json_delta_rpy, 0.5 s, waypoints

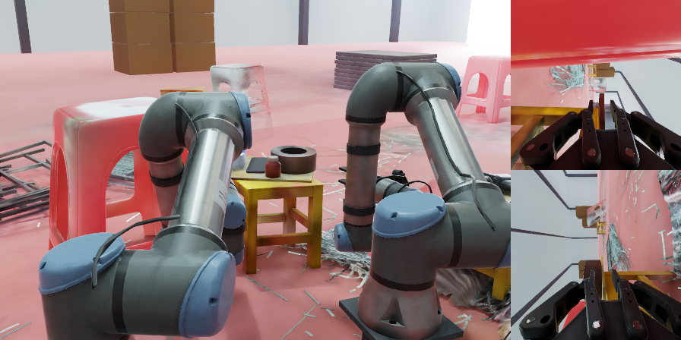R 578 -473 284, 99 14 -1, -1 0 -100, 34. L 717 -114 278, 99 -13 0, 0 0 100, 33. Camera -659 247 730, 90 -32 -29, -33 -94 0

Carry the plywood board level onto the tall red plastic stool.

{"right": {"position": {"x": -0.4, "y": -1.1, "z": -3.9}, "rotation": {"roll": 0.0, "pitch": 0.0, "yaw": -0.1}}, "left": {"position": {"x": 6.0, "y": -0.6, "z": 0.1}, "rotation": {"roll": 0.0, "pitch": 0.0, "yaw": -0.1}, "grip": 0.39}}
